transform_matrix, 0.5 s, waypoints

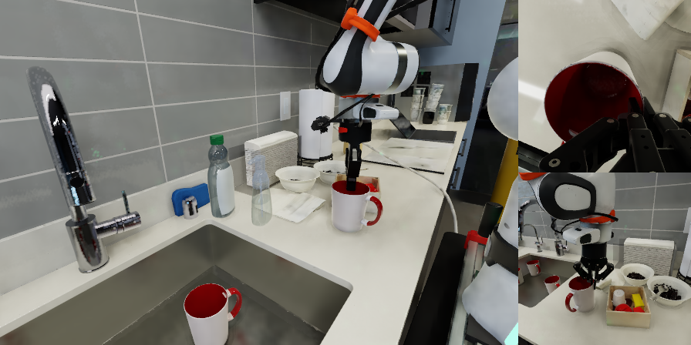R 329 -132 262, -4 9 -99, 44 -89 -10, 7. Camera 94 462 519, 64 -69 -33, -74 -67 -4
matrix: 0.898 0.438 -0.044 0.329 0.440 -0.893 0.091 -0.132 0.001 -0.101 -0.995 0.262; gripper: 0.007

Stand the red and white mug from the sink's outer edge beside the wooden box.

matrix: 0.910 0.411 -0.045 0.322 0.414 -0.906 0.090 -0.135 -0.004 -0.101 -0.995 0.258; gripper: 0.000
